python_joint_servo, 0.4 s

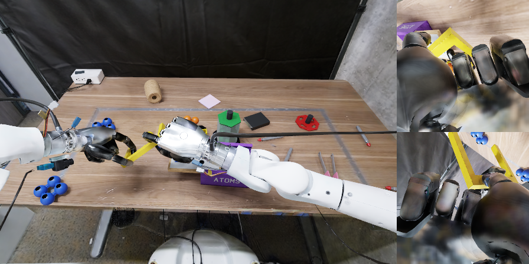R joints -33 -49 -67 -119 -71 0 -19, 396 153 188, 43 65 -62, -30 -54 -78, 7, tips -16 -153 235, -19 -174 239, -3 -138 146, 20 -138 142, 36 -148 131. L joints 83 37 -20 -130 10 16 -54, 375 221 151, -23 -69 -68, 90 11 -42, 36, tips -31 144 230, -31 187 230, -6 148 137, 11 154 131, 27 162 117. Camera 30 23 631, 68 1 -73, 1 -100 -1
right.servo_j([-0.575, -0.847, -1.169, -2.081, -1.233, 0.005, -0.329])
right.gripper.move(0.007)
right.move_thumb(-0.016, -0.153, 0.235)
right.move_index(-0.019, -0.174, 0.239)
right.move_middle(-0.003, -0.138, 0.146)
right.move_ring(0.020, -0.138, 0.142)
right.move_little(0.036, -0.148, 0.131)
left.servo_j([1.456, 0.648, -0.357, -2.265, 0.166, 0.275, -0.936])
left.gripper.move(0.036)
left.move_thumb(-0.031, 0.144, 0.230)
left.move_index(-0.031, 0.187, 0.230)
left.move_middle(-0.006, 0.148, 0.137)
left.move_ring(0.011, 0.154, 0.131)
left.move_little(0.027, 0.162, 0.117)

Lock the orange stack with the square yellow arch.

right.gripper.move(0.000)
right.move_index(-0.018, -0.174, 0.239)
left.servo_j([1.461, 0.642, -0.352, -2.273, 0.173, 0.285, -0.928])
left.gripper.move(0.003)
left.move_thumb(-0.027, 0.154, 0.226)
left.move_index(-0.028, 0.178, 0.227)
left.move_ring(0.011, 0.154, 0.130)
